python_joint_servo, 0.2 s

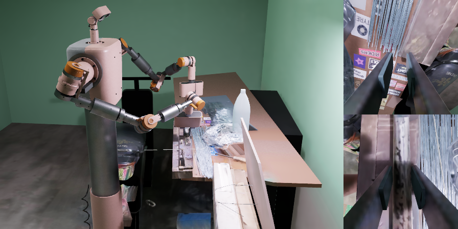R joints 152 -108 -134 -44 54 85 -52, 449 133 74, -7 45 -89, 99 13 -1, 24. L joints -124 -62 128 -112 -47 116 15, 459 385 144, 0 -1 -100, -91 -42 0, 17. Camera 556 -1779 884, -9 93 -34, 99 10 0
right.servo_j([2.659, -1.884, -2.343, -0.766, 0.941, 1.478, -0.916])
right.gripper.move(0.024)
left.servo_j([-2.165, -1.080, 2.239, -1.947, -0.828, 2.033, 0.265])
left.gripper.move(0.017)

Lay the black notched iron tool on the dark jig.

right.servo_j([2.657, -1.886, -2.348, -0.752, 0.944, 1.468, -0.927])
right.gripper.move(0.000)
left.gripper.move(0.016)
